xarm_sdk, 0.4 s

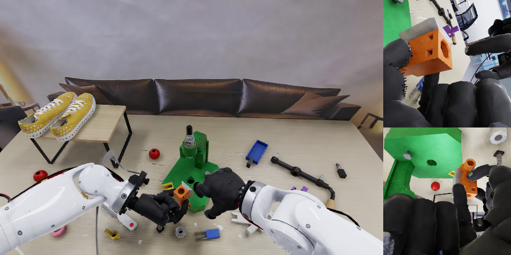R 348 -49 154, -10 44 -89, -95 -30 -4, 35, tips -47 -123 197, -26 -163 198, -42 -128 96, -29 -131 86, -8 -124 83. L 387 23 107, 64 -59 -48, -68 -74 0, 29, tips -16 133 201, -10 166 185, -28 134 93, -16 135 89, 2 128 78. Camera 83 -17 686, 72 1 -69, 1 -100 -1
right.set_servo_cartesian([347.9, -48.6, 154.1, -177.5, 26.7, -71.7])
right.set_gripper_position(323)
right.move_thumb(-47.4, -122.7, 197.2)
right.move_index(-26.0, -163.4, 198.0)
right.move_middle(-42.2, -128.0, 96.1)
right.move_ring(-28.7, -131.3, 86.3)
right.move_little(-8.1, -123.9, 83.5)
left.set_servo_cartesian([387.0, 23.5, 107.5, 179.6, -61.0, -42.1])
left.set_gripper_position(251)
left.move_thumb(-16.3, 133.1, 200.6)
left.move_index(-10.4, 165.6, 185.5)
left.move_middle(-28.4, 133.9, 92.9)
left.move_ring(-16.0, 135.2, 89.2)
left.move_little(2.2, 127.8, 77.7)

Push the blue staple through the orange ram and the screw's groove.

right.set_servo_cartesian([330.5, -81.0, 104.0, -178.7, 29.0, -78.8])
right.set_gripper_position(350)
right.move_thumb(-47.2, -123.0, 197.2)
right.move_index(-25.9, -163.3, 197.9)
left.set_servo_cartesian([386.7, 23.8, 106.2, 179.7, -60.8, -42.2])
left.set_gripper_position(3)
left.move_thumb(-16.8, 133.9, 200.5)
left.move_index(-10.6, 166.0, 185.7)
